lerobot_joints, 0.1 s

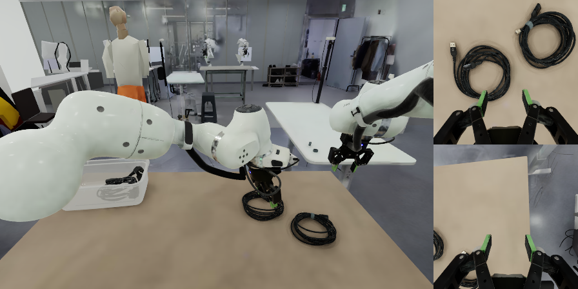R joints 11 12 -22 -112 7 134 -9, 634 -522 131, 20 -2 -98, -9 -100 0, 61. L joints -34 40 -21 -77 11 131 14, 514 -206 90, 12 -27 -96, -92 -40 0, 64. Camera -69 -30 578, 90 0 -43, 0 -100 0
{"right_j1.pos": 10.9, "right_j2.pos": 12.0, "right_j3.pos": -22.0, "right_j4.pos": -112.4, "right_j5.pos": 7.5, "right_j6.pos": 134.4, "right_j7.pos": -8.5, "right_grip.pos": 73, "left_j1.pos": -33.6, "left_j2.pos": 40.0, "left_j3.pos": -20.7, "left_j4.pos": -76.6, "left_j5.pos": 11.4, "left_j6.pos": 130.6, "left_j7.pos": 14.4, "left_grip.pos": 77}

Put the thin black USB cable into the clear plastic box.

{"right_j1.pos": 10.9, "right_j2.pos": 12.0, "right_j3.pos": -22.0, "right_j4.pos": -112.4, "right_j5.pos": 7.5, "right_j6.pos": 134.4, "right_j7.pos": -8.5, "right_grip.pos": 73, "left_j1.pos": -34.2, "left_j2.pos": 41.4, "left_j3.pos": -20.8, "left_j4.pos": -74.6, "left_j5.pos": 11.6, "left_j6.pos": 129.9, "left_j7.pos": 15.1, "left_grip.pos": 77}
